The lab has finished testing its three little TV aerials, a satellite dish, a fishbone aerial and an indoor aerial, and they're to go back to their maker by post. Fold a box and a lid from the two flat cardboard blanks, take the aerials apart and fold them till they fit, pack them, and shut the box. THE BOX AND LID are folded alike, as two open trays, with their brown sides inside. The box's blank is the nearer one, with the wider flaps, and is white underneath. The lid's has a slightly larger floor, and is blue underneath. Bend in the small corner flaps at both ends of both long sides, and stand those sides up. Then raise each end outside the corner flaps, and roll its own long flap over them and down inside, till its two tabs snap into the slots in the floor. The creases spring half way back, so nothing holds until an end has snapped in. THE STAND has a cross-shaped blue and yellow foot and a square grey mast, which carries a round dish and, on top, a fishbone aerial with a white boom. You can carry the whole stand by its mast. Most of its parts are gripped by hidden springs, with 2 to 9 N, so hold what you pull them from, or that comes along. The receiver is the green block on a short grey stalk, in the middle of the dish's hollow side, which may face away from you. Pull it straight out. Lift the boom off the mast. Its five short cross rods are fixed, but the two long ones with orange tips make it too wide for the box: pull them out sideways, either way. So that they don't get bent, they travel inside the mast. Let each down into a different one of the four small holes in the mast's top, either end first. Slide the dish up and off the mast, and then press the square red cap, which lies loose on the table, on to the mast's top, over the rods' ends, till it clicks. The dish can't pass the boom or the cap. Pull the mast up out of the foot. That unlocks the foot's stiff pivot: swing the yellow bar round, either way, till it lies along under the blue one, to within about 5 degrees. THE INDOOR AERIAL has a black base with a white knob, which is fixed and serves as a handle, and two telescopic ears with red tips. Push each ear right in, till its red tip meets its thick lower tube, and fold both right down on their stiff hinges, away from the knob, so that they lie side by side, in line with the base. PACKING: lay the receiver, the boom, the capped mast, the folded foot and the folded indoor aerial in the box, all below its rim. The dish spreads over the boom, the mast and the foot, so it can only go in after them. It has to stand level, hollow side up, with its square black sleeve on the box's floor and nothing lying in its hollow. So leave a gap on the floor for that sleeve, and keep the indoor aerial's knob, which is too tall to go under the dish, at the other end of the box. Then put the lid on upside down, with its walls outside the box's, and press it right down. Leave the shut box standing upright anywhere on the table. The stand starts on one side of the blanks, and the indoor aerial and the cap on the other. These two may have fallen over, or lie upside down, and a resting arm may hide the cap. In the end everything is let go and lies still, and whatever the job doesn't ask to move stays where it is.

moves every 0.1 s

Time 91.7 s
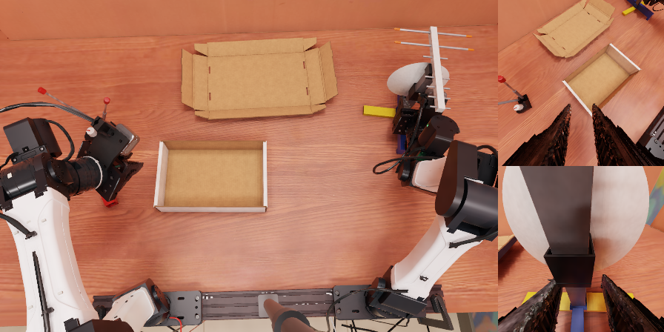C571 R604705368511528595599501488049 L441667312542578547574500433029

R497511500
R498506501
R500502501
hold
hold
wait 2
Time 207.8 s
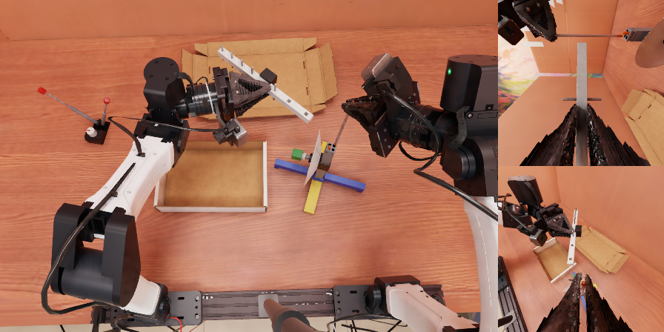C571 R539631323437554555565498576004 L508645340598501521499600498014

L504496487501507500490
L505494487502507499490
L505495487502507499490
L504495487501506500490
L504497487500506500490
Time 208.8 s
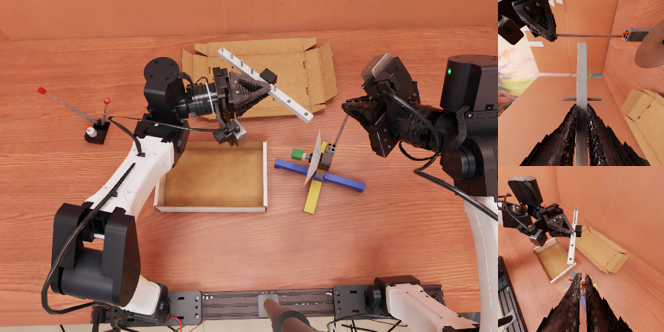C571 R539631323437554555565498576004 L508645340598501521499600499014

L505495487501507500490
L505497487500507500490
L504496487501507500490
L504495487501507500490
L505495487501507500490
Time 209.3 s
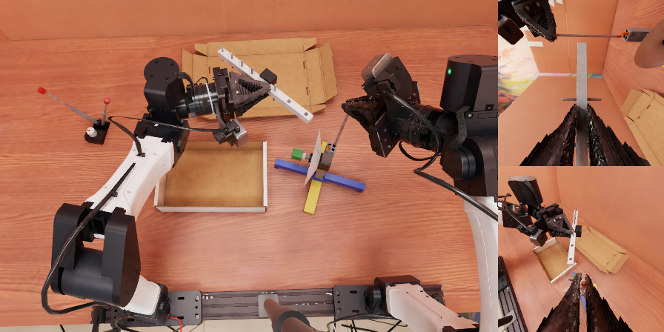C571 R539631323437554555565498576004 L508646340598502521499600498014

L505495487501506499490
L504494487502506499490
L504495487502507500490
L504497487500507500490
L505496487501507500490
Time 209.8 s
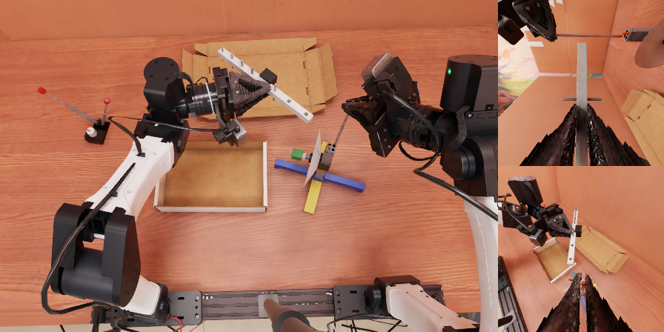C571 R539631323437554555565497576004 L508645340598501521499600498014

L505495487501507500490
L505495487501507500490
L504495487501507500490
L504494487502507499490
L505494487502507499490
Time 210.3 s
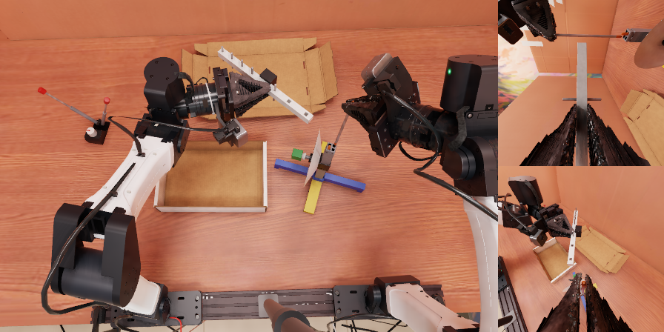C571 R539631323437554555565497576004 L508645340598501521499600498014

R500503500 L505494487502507500490
R500506500 L504496487501506500490
R500507500 L504495487501506500490
R500508498 L505494487502507499490
R500507498 L505494486502507499490
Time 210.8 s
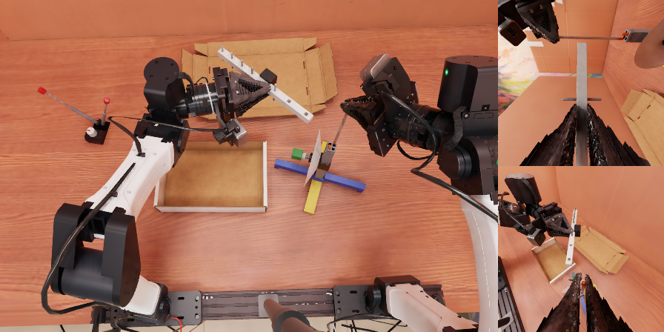C571 R539632324437554556565497576004 L508645340598501521499600499014

R500508497 L504495487501507500490
R500508497 L504497487500507500490
R500508498 L505496487501507500490
R500508498 L505495487501507500490
R500508498 L505495487502507500490
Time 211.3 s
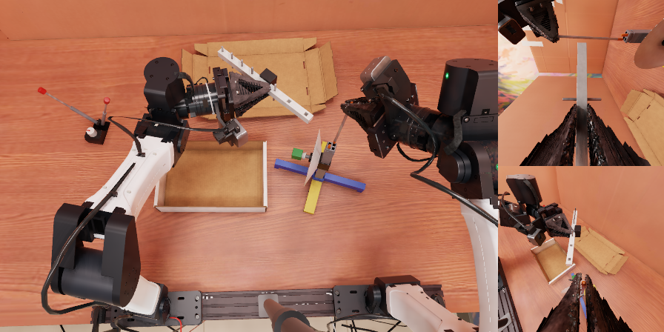C571 R539632323437553556564496576004 L508646340598502521499600498014

R500508498497500500496 L504494487502507499490
R500508498497500500496 L504494487502507499490
R500507498 L505495487501507500490
R500507499 L505496487500506500490
R500507499 L504496487501506500490
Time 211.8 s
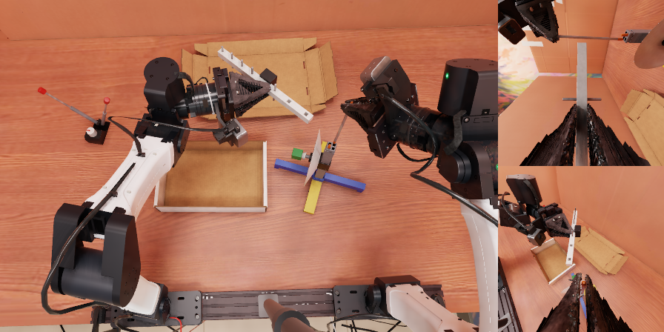C571 R539632323437553556564496576004 L508646340598501521499600498014

R500507499 L504495487502507499490
R500507498 L504495487502507499490
R500508499 L505496486501507500490
R500507499 L505497487500507500490
R500507498 L504497487500507500490
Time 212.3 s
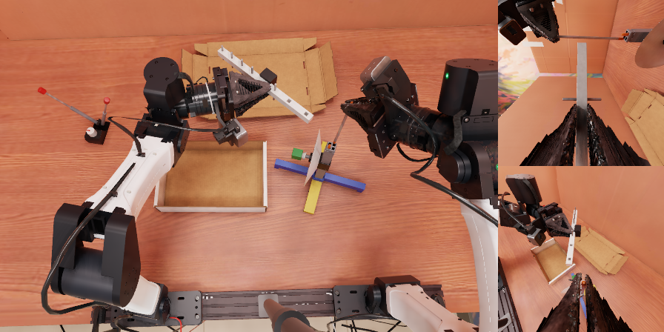C571 R539632323437553556564496576004 L508645340598501521499600499014

R500507499 L504496487501507500490
R500507499 L505496487501507500490
R500507499 L505496487501507500490
R500507499 L504495487501507500490
R500507499 L504495487501507500490
R500507499 L505495487501507500490
R500507499 L505494487502506499490
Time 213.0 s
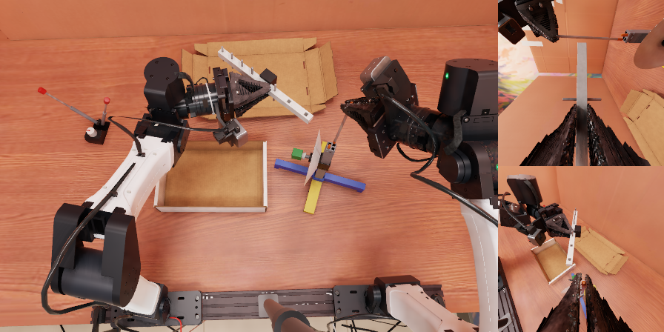C571 R539632323436553556564496576004 L508646340598502521499600498014

R500507499 L504494487502506499490
R500507499 L504495487501507500490
R500507499 L504497487500507500490
R500507499 L505496486501507500490
R500507499 L505494487502507499490
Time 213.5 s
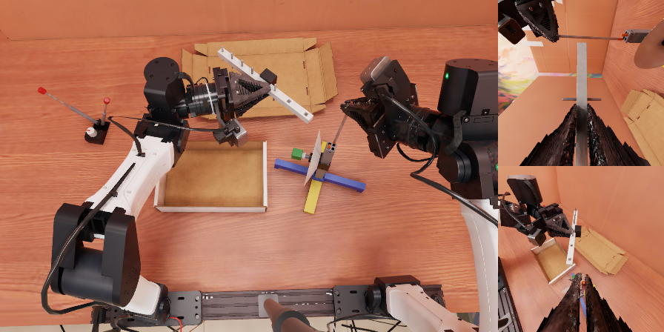C571 R539632323436553556564496576004 L508646340598501521499600498014

R500507499 L504494487502507499490
R500507499 L504495487501507500490
R500507499 L505497487500507500490
R500507499 L505496487501507500490
R500507499 L505495487501507500490
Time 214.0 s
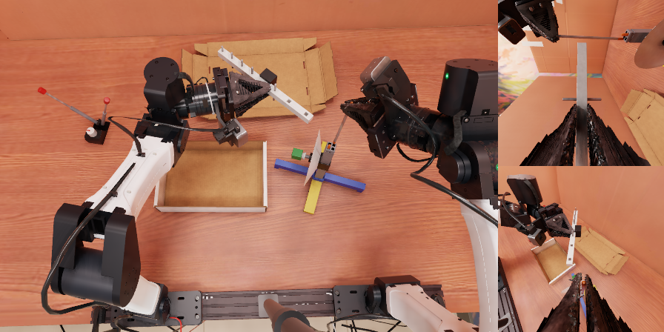C571 R539632323436553556564496576004 L508646340598501521499600498014

R500507499 L504495487501506500490
R500507499 L504494487502506499490
R500507499 L504494487502507499490
R500507499 L504495487501507500490
R500507499 L505496486500507500490
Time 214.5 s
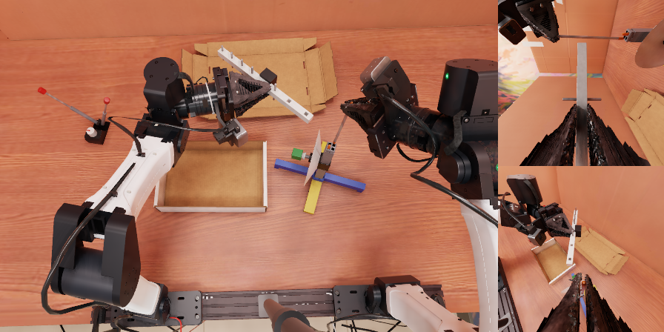C571 R539632323436553556564496576004 L508645340598501521499600498014

R500507499 L505496487501507500490
R500507499 L505494487502507499490
R500507499 L504494487502507499490
R500507499 L504495487501507500490
R500507499 L505497487500507500490
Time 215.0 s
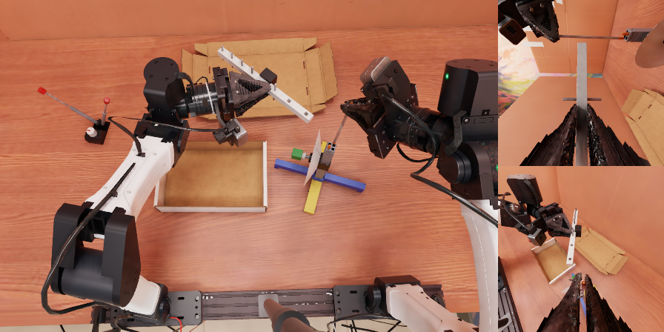C571 R539632323436553556564496576004 L508645340598501521499600499014

R500503499 L505496487501507500490
R500498498 L505495487501506500490
R500494497 L504495487501506500490
R500488498 L504495487501507499490
R500489499 L504494487502507499490
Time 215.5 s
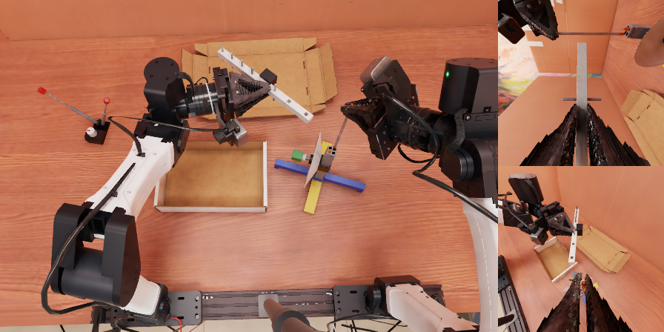C571 R539632322436555554564499577004 L508645340598501521499600498014

R500490500 L504495487502507500490
R500487500503500500496 L505496487501507500490
R501486500504500500496 L505496487501507500490
R501486500504500500496 L505495487501507500490
R501486500504500500496 L504495487501507500490
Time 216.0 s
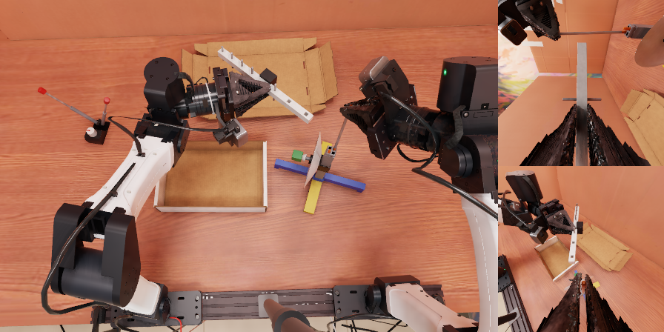C571 R539633322437556553564500577004 L508646340598502521499600498014

R500486500504500500496 L504495487501507499490
R500486500504500500496 L504494487502507499490
R501486499504500500496 L504495487502506500490
R501486499504500500496 L505496487501506500490
R500486499504500500496 L505496487501507500490
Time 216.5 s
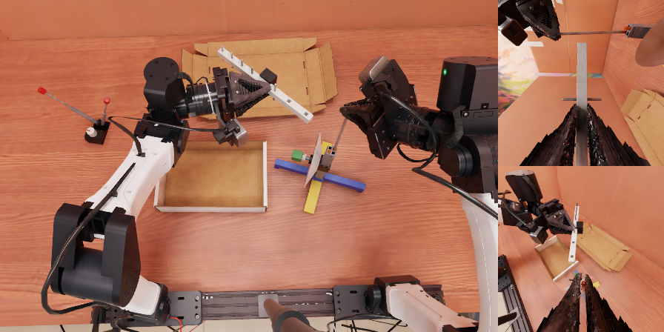C571 R539633322437556553564501577004 L508645340598501521499600498014

R501486500504500500496 L504495487501507500490
R500485499504500500496 L504495487501507500490
R500485499504500500496 L505495487501507499490
R501486499504500500496 L505494487502507499490
R501486500505500500496 L505495487501507500490
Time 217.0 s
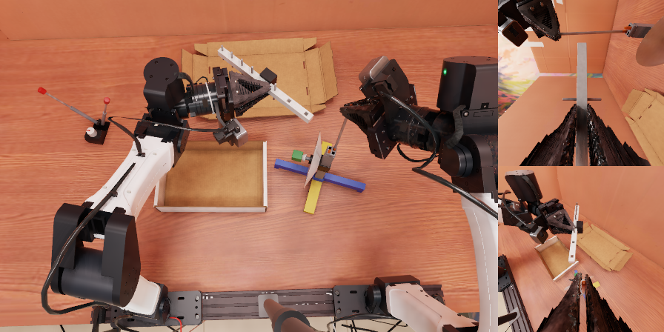C571 R539633322437556553564501577004 L508645340598501521499600499014

R501486500504500500496 L504496487500507500490
R501486499504500500496 L504496487501507500490
R500486499504500500496 L505495487502507500490
R500486499505500500496 L505495487502507500490
R501486499505500500496 L505494487502506499490
R501486499504500500496 L504494487502506499490
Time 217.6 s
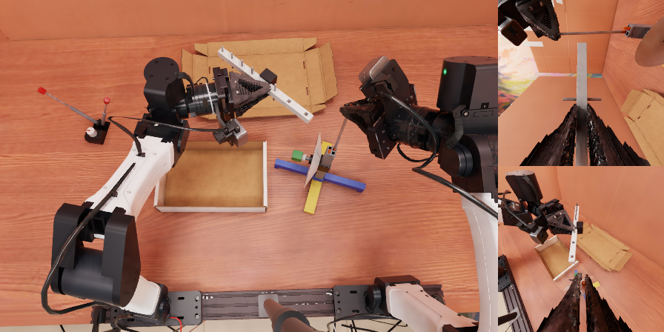C571 R539633322437556553564501577004 L508645340598501521499600499014

R500486499504500500496 L504495487501507500490
R500486499504500500496 L504497487500507500490
R501486499504500500496 L505496486501507500490
R501486499505500500496 L505495487501507500490
R500486500505500500496 L504495487501507500490
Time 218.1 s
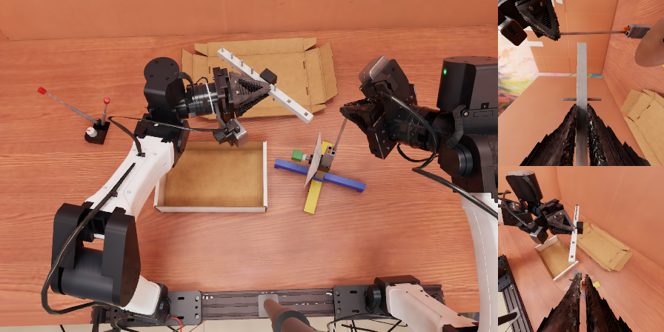C571 R539633322437556553564501577004 L508646340598502521499600498014

R501491499504500500509 L504494487501507499490
R501496499504500500500 L505494487502507499490
R501500499504500500500 L505494487502507499490
R501504499504500500500 L505496487501507500490
R501503498505500500500 L504496487501506500490
